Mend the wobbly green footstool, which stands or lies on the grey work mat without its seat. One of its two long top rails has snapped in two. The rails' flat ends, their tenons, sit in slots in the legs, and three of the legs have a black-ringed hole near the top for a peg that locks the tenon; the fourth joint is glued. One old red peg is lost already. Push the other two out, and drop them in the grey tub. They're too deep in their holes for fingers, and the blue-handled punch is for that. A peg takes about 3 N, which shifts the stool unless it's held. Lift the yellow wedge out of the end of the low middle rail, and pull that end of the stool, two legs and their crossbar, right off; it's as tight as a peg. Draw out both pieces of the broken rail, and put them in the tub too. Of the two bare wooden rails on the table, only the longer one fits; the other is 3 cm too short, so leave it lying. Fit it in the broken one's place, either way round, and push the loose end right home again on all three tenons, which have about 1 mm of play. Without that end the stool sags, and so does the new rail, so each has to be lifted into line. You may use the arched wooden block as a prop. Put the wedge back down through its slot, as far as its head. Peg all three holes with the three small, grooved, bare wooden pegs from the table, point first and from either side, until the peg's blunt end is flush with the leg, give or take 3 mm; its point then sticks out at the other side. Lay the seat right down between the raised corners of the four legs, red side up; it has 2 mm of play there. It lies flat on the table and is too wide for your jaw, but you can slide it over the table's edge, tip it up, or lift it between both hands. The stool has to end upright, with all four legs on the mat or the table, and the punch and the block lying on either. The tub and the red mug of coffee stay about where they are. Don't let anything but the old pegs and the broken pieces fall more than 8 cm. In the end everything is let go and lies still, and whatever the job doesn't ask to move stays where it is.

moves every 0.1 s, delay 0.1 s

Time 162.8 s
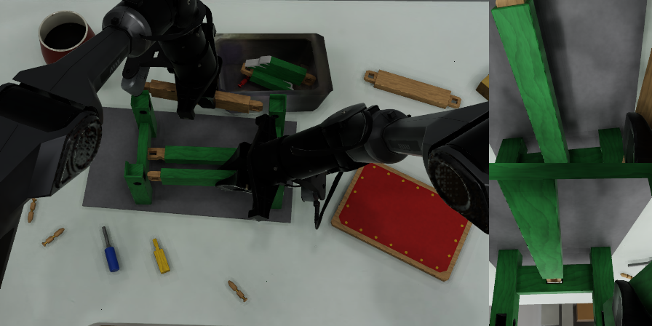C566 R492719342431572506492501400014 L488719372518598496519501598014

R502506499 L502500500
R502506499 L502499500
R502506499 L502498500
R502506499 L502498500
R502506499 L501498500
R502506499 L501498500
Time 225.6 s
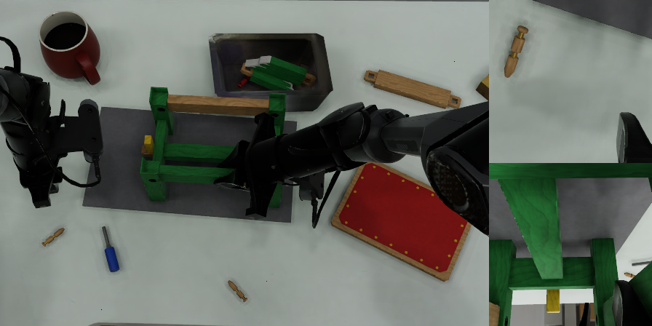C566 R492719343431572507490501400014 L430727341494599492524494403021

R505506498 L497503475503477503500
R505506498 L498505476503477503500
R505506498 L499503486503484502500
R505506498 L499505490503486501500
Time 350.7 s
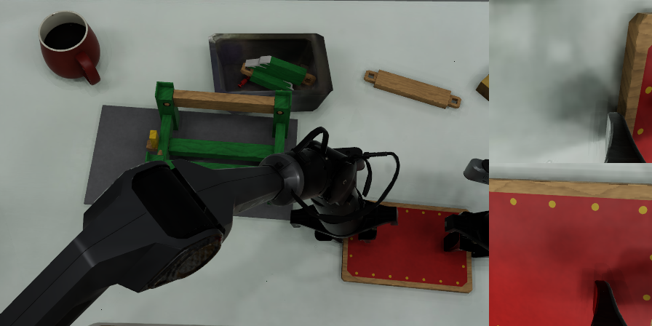C566 R579737322468595503594532489038 L541737326532595496594468492033

R492498499 L507498496
R492497499 L507497496
R492497499 L507497496
R492497499 L507497496
R492497499 L507497496
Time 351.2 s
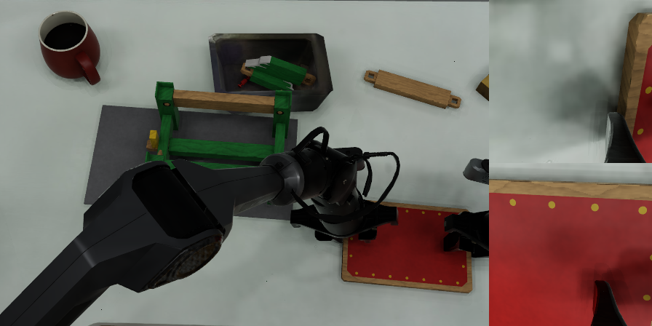C566 R578737322469595503594532489038 L541737326532595496594468492033

R492495499 L507495496
R492494499 L507494496
R492492499 L506492496
R492491499500499503500 L506491496
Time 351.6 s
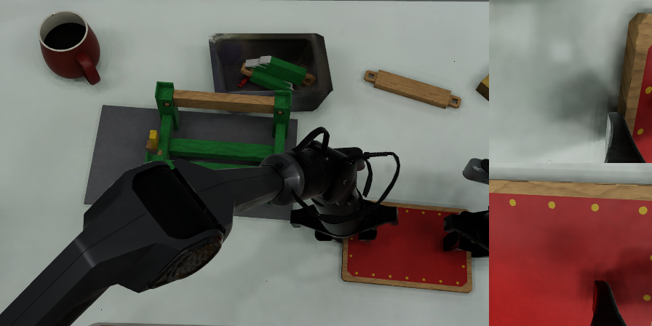C566 R579737322469595503594531489038 L541737326532595496594468492034

R492490499501499503500 L506490496
R491489498501499503500 L505488497
R491489498500499503500 L505487497
R491489498500499503500 L506485498
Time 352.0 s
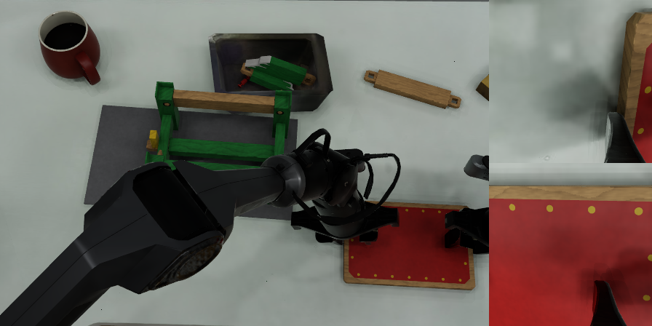C566 R579735323470595504595531490038 L541737325532595496594468493034

R491491496499499504500 L506486499
R491493496499499504500 L506486500
R491494495499499504500 L506487500
R491494496500499504500 L506488501
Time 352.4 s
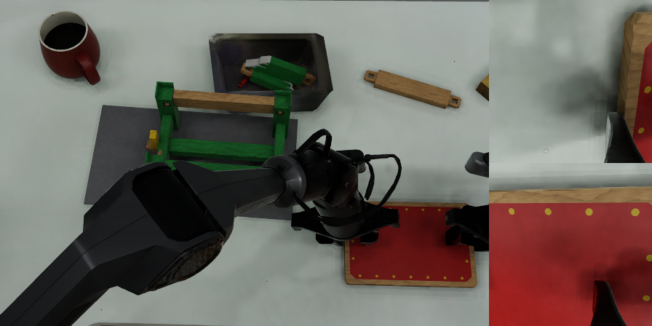C566 R579735324470595505595530489038 L541737325531595495595468493034

R491494496500499504500 L506488501
R492495496500498504500 L506488501
R492497497499499504500 L506489501
R493498497499500503500 L506491502501500497500
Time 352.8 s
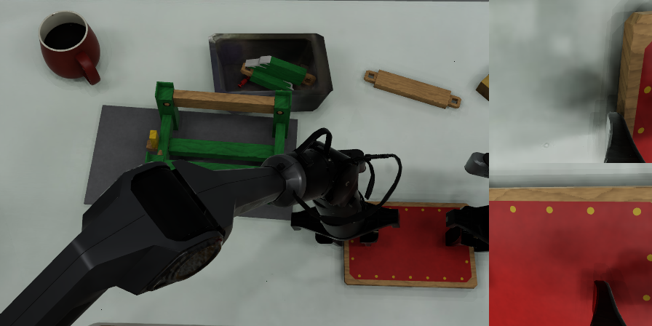C566 R578734323470595505595531490038 L540736324531595495595469492034

R494498498 L506493502501500497500
R495498498 L507494503501500497500
R496499498 L507495502
R496499498 L507495502
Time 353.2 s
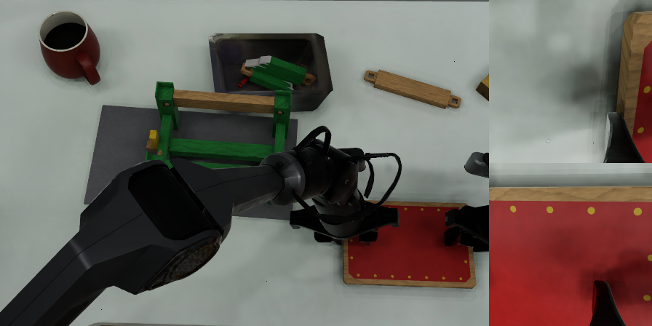C566 R578733323469595505594532490039 L540735324531595495595469492034

R496499499 L507495502
R496499499 L507495501
R496499499 L507495502501500497500
R497500499 L507496501501500497500
R497500499 L507496501
R497500499 L508496501
R497500499 L508496501
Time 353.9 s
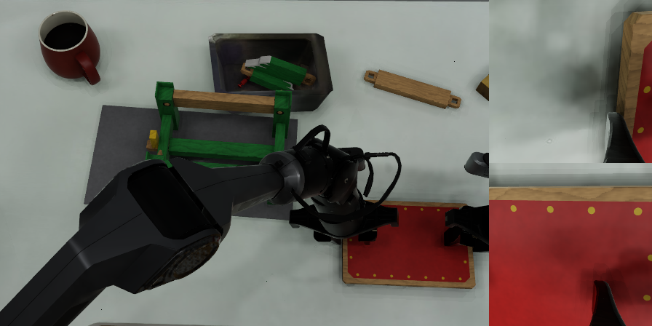C566 R578733323469595505594532490039 L540735325531595494595469491034

R497500499 L508496501
R497500499 L508496501
R495494499 L506490502
R494488500 L505485502
R492484500 L503480503
R491482501 L501479503
R489479501 L499476503
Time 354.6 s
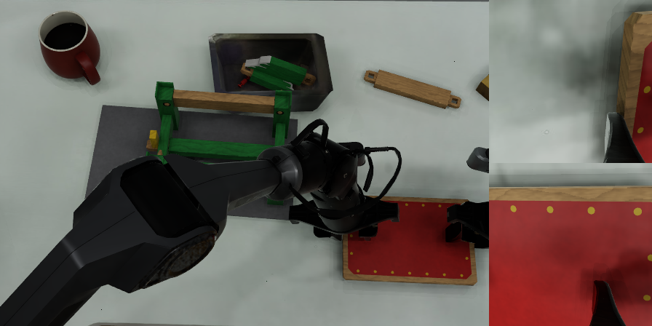C566 R577730324468595505594532490039 L540731325531595495594468491034

R487476501 L498473503
R486474502 L496472504
R484474503 L495472504
R483475503 L494473506
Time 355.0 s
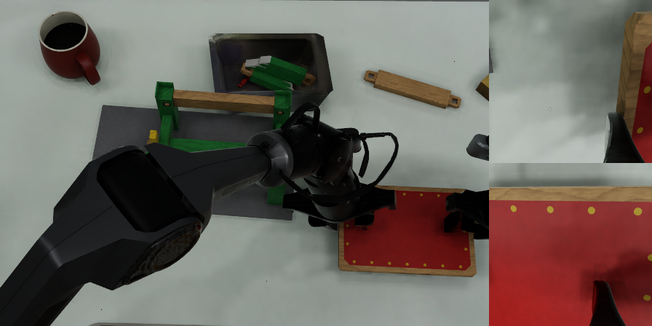C566 R575722325468595505594533489039 L537723327532595494594468492034

R482475504 L493473506
R481476507 L492474507
R481476511 L491475507
R479478514 L489478509
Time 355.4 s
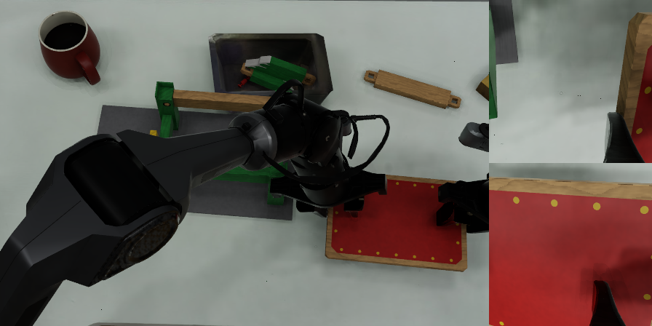C566 R570714325467594503594533489039 L532715329531595494594468491034

R478479516 L488479511
R476481517 L487481512
R475482518 L486483512
R474484520503501500500 L484486512
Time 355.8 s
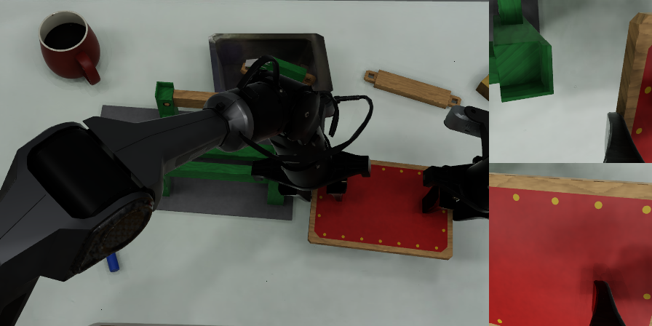C566 R563708327466594501594534489039 L526708332531595494594468491034

R473485522504501500500 L483488512
R472486525505501500500 L482491511
R471487528506501499500 L482494510499500499500
R471489531507502499500 L481497508
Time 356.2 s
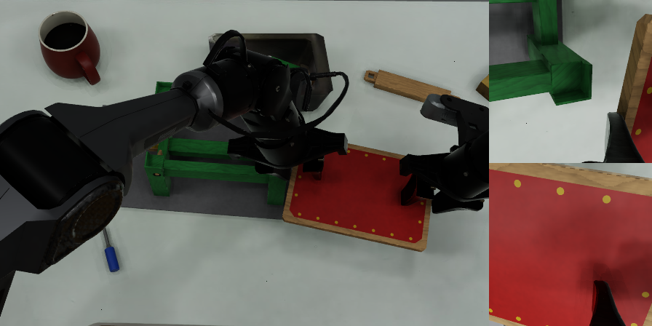C566 R556704328466594497594533488039 L519703338533595497594467490034

R470491532508502500500 L480499507
R469493533508502500500 L479501505
R469494535509503501500 L478503504497500499500
R469494537509503501500 L478505503496500499500
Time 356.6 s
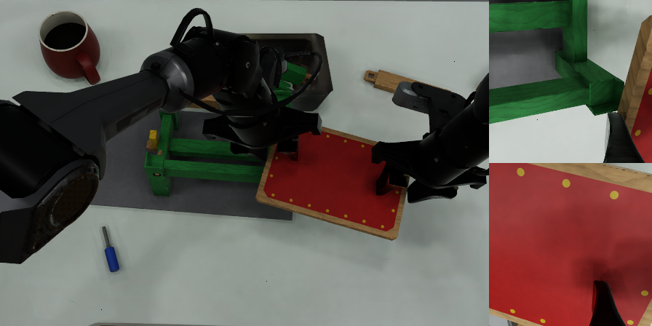C566 R548703331467594495594532489039 L511701343533594498594467489034

R469494538510504501500 L477506503496500500500
R469495539510504501500 L477507503495500500500
R468495540511504501500 L476508502495500500500
R468495540511503501500 L475509501494500500500
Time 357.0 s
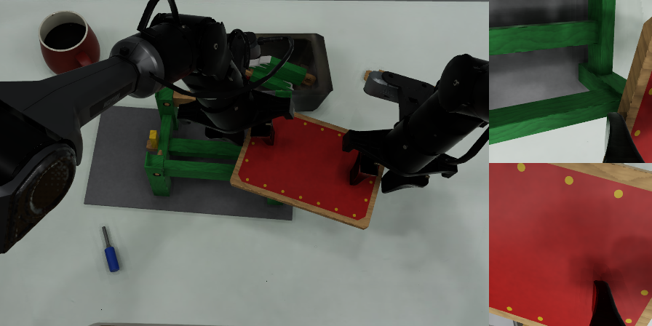C566 R539703335467594494594532488039 L503700349534594500593466488034

R467495541511504502500 L475510500494500501500
R467495541511504502500 L474511499493500501500
R467495541511504502500 L474511499493500501500
R467494542512504502500 L473512499493501501500
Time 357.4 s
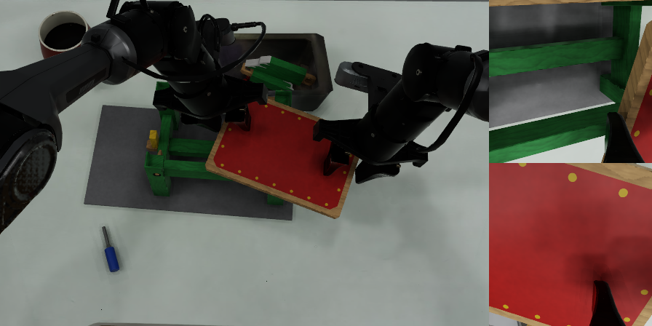C566 R531703338469595493594530488039 L496700354534594501593466488034

R466494542512504503500 L473512499493501501500
R468494541512504503500 L474512498493501500500
R470494540512504504500 L476512498493501500500
R472494539512504504500 L478513497492501500500
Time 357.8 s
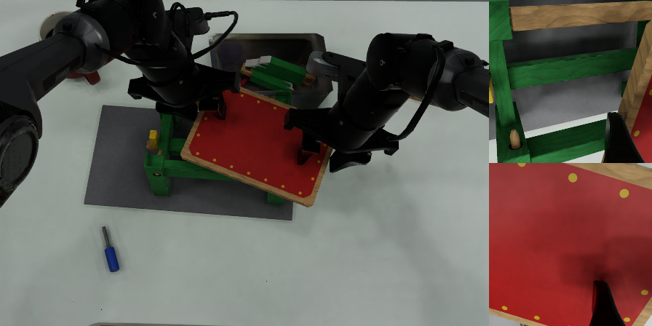C566 R523704342469595493595530488039 L488700358534594502593466487034

R473494538512504504500 L480513496492500501500
R474494538512505503500 L480515495492500501500
R475494537511504504500 L481517494491500501500
R478493535511504504500 L484517491491501501500
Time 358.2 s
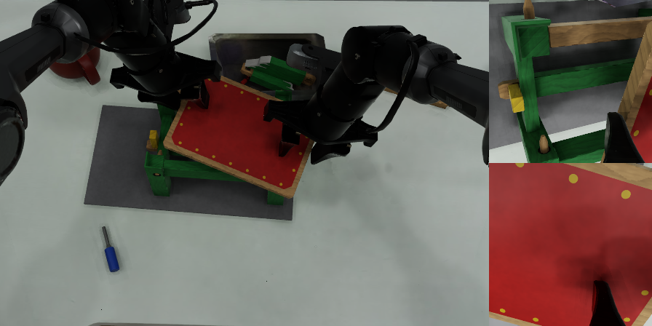C566 R517705346470595493595529488039 L482700361535594503593466487034

R480492533512504504500 L486517490491501501500
R482492533512504504500 L488517489491501501500
R483492532512504505500 L488517489491501501500
R483492533512504505500 L488517489491500501500
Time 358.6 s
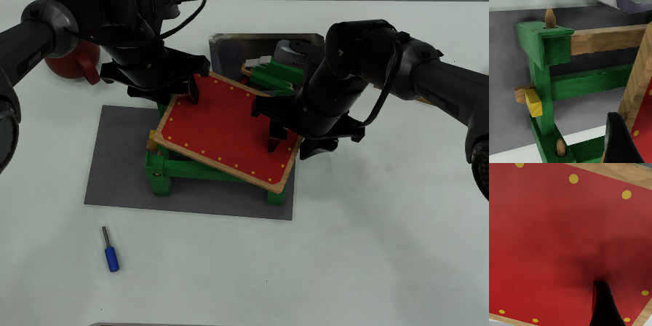C566 R514706347471595493595528487039 L479700363535594503593466486034

R482492533512504505500 L488516489491500501500
R483491532512504505500 L488516489491500501500
R485491531511504505500 L490516487491501501500
R487491529511504505500 L493516486491501501500
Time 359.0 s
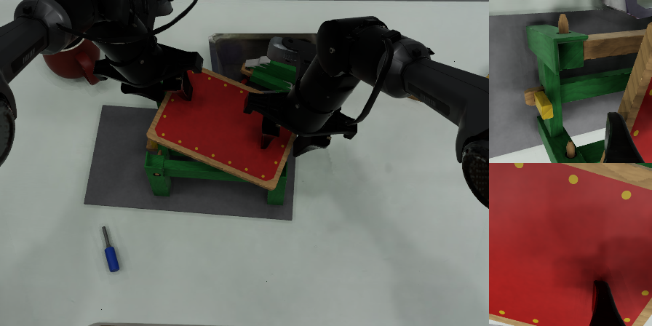C566 R512706349471595493595528487039 L477700364535594503593466487034

R489491529511504505500 L494516485491501501500
R490491529512504505500 L495517485491501501500
R490491529512503505500 L494517485491500501500
R491491529512504505500 L494516485491500501500
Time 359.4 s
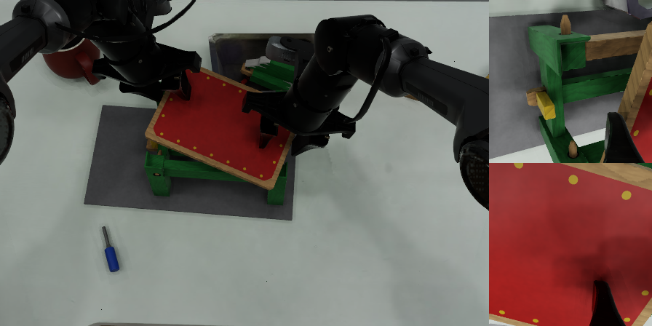C566 R512706349471595493595528487039 L476700364535594502593466487034

R491492527512504505500 L495514487493500501500
R492493524510503505500 L498509489495501500500
R494493520508503504500 L501505492497501500500
R495494514506502503500 L503502495
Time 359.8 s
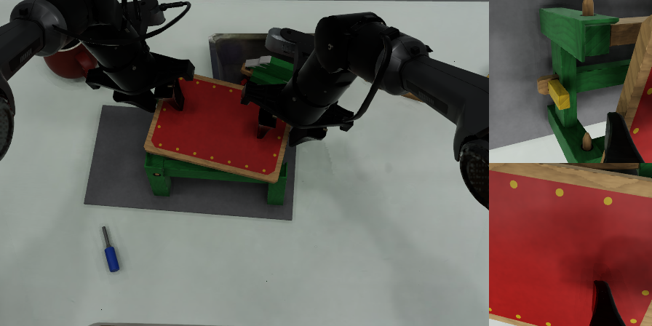C566 R511705353469595499594530487039 L474704362534594497593466489034

R495497507504501502500 L504500497
R494498501 L504499499
R495499498 L505498500
R495499498 L505498501
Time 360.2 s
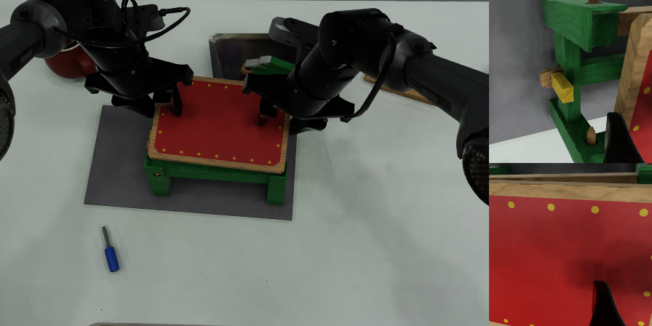C566 R511704356468595503594532487039 L473705361533594495593466489034

R496499498 L504498501
R496499498 L504498501
R496499498 L504498501
R496499498 L504498501
R496499498 L504498501
R496499498 L504498501
R496499498 L504498501
R496499498 L504498501
R495500500500498500500 L503500501500499499500
R494501502499497500500 L503501502500498499500
R494501504499496500500 L502502503500497499500
R494502503499496500500 L502503502499496498500
R496501501499497500500 L504502502500497498500
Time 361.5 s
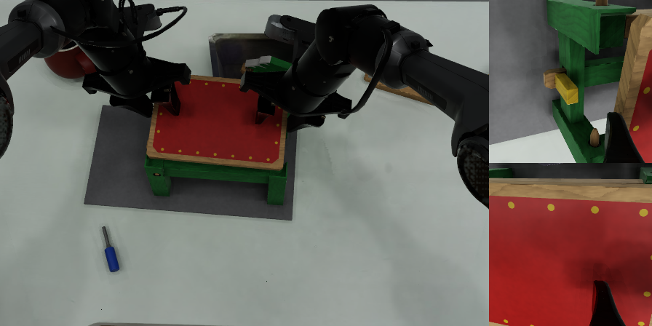C566 R510705358468595503594532489039 L473705361533594495594466491034

R497500499 L505501501
R497500498 L506500501
R497499498 L506500501
R497499497 L506499501
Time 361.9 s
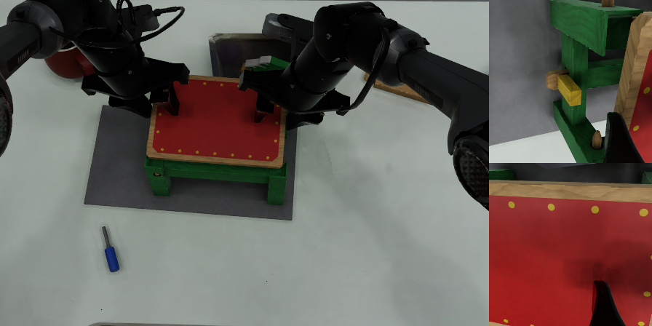C566 R510705359468595502594532491039 L472706361534594496594466492034

R497499497 L506499500
R498499497 L506499500
R498499497 L506499500
R497499497 L506499500
R497499497 L506499501
R497499497 L506499501
R497499497 L506499501
R497499497 L506499501
R498501497 L506501500
R498503497 L507502500
R499505496498499500500 L507504500499500498500
R499506496 L507506500
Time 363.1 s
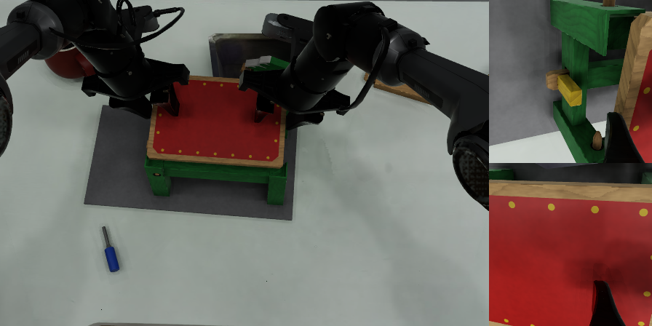C566 R510706359468595502594532491039 L472706361534594495594466493034

R498506496 L507506500
R498506497 L507504502
R498505495 L506501501
R497504494 L506500499
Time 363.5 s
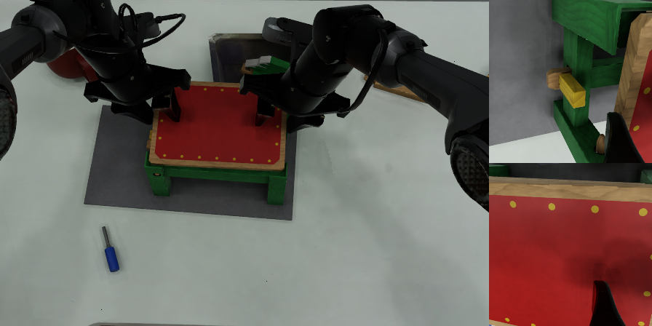C566 R510707358469595501595531492039 L473709360534594494594466494034

R497503492 L506499497
R497502490 L505498496
R497502491497500500500 L505498496500500499500
R497502493496500500500 L505498498499501499500
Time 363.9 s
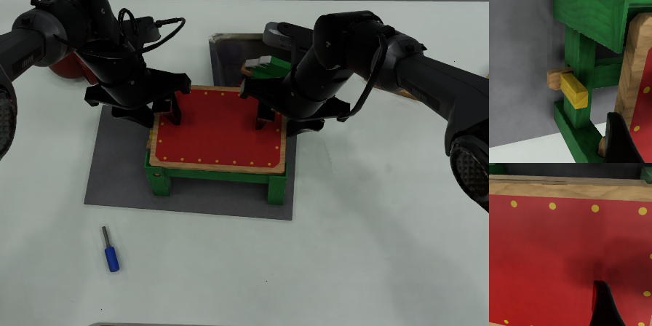C566 R510709357469595501595531491039 L473710360534594494594465494034

R497503494495500500500 L505500498497501499500
R497505494494500501500 L505501499496501499500
R497506495494500501500 L505503499495501499500
R497507495494500501500 L505504499496501500500
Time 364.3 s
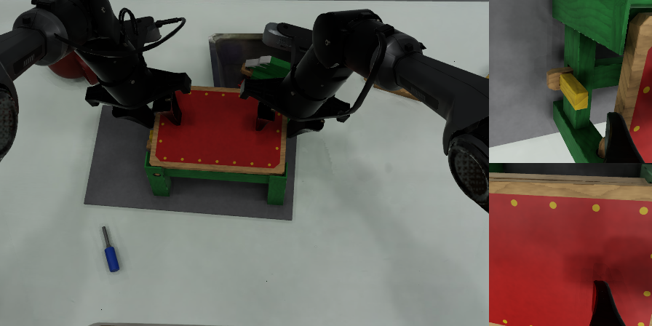C566 R511709357469595499595531491039 L473710360535593492593465495034

R496505496495500501500 L505503499
R496503495496500501500 L505501499
R497503495497500501500 L505500499
R497503495 L505501499
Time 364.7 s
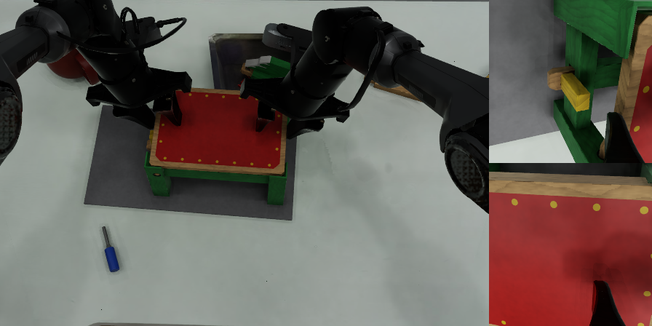C566 R511710357469595497595531490039 L473711360534593490594465495034

R497502495 L505501499
R497503495 L505501499
R497503495 L505501499
R497502495 L505501499
R497503495 L505501499
R497503495 L505501499
R497503495 L505501499
R497503495 L505501499
R497503495 L505501499
R501502496497501500500 L500500499
R506501496497501500500 L496499500499500499500
R509501496497501501500 L492499500
R512500495497501500500 L489498500
R521492495497501500500 L480490501
R530484494497501499500 L470481501
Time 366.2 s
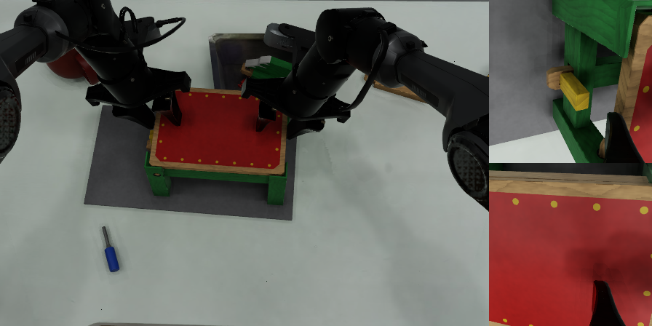C566 R511709357467594497594533490039 L473711360536593490593464495034

R540477494497501499500 L461472502
R548477493496501497500 L453468506501498502500
R554479492494501496500 L448468508502498503500
R554481488493500495500 L446468508502498504500
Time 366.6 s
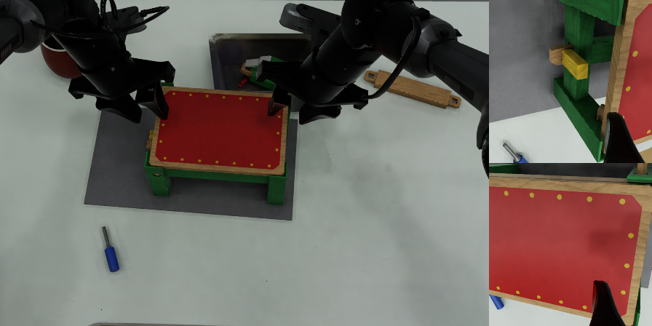C566 R515698358463593502593537491039 L468702358538592487592461495034

R543491486492500495500 L456478508502498504500
R533502486492499495500 L467487507502498504500
R525510486492499495500 L475495507502499504500
R523513485491499494500 L477498506503499504500
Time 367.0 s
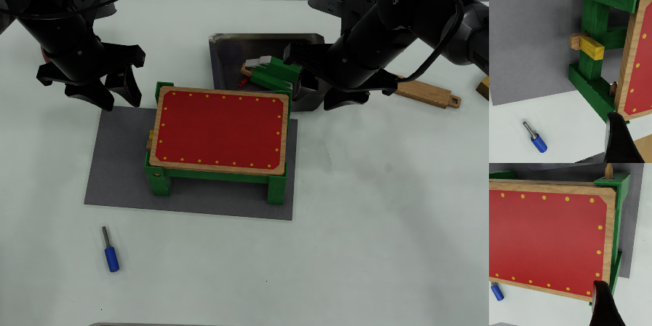C566 R522691359463593503592537491039 L461696359538591487592461496034

R523513486492500494500 L478498507503498504500
R522512487492500495500 L478499507503498504500
R519510490493500496500 L481499506502498503500
R512506494496500497500 L487500505
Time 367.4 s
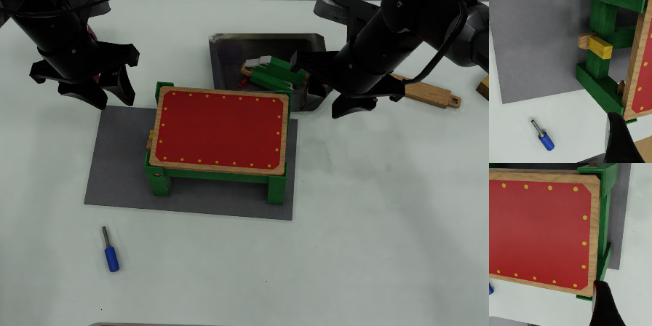C566 R525693356465594498593535489039 L458696360536592487593463495034

R506504496 L494499504
R501503498 L500499503
L501499502
hold
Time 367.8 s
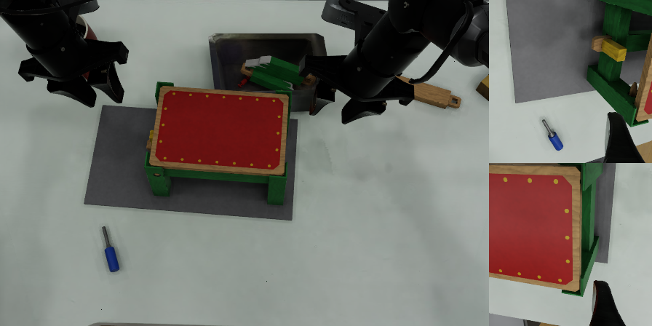C566 R528694355467594496594532489039 L455696360535593488593464496034

hold
hold
hold
hold
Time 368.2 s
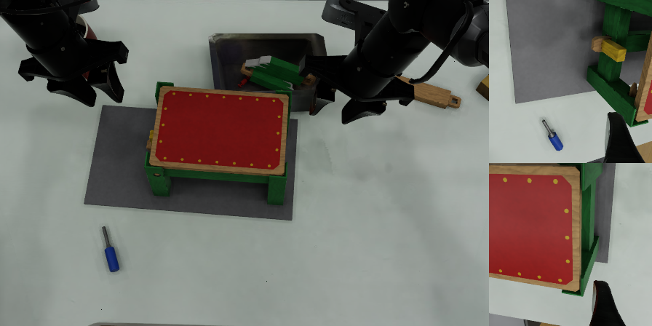C566 R528694355467594496594532488039 L455696361535593489593464496034

hold
hold
hold
hold
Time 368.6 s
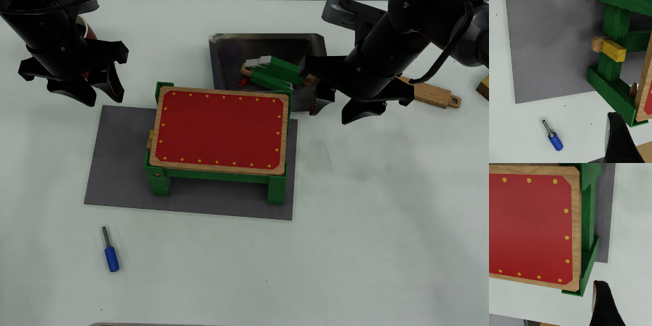C566 R528694355467594496594532488039 L455696361535593489593464496034

hold
hold
hold
hold
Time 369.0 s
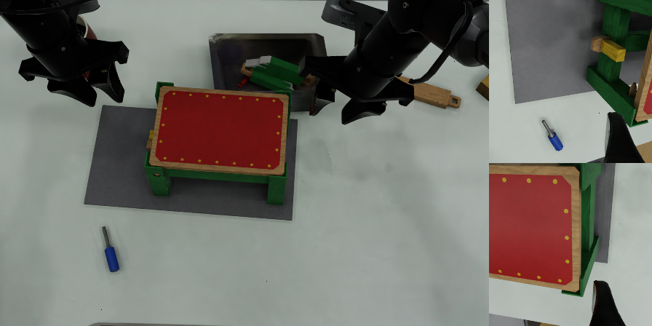C566 R528694355467594496594532488039 L455696360535593488593464496034

done
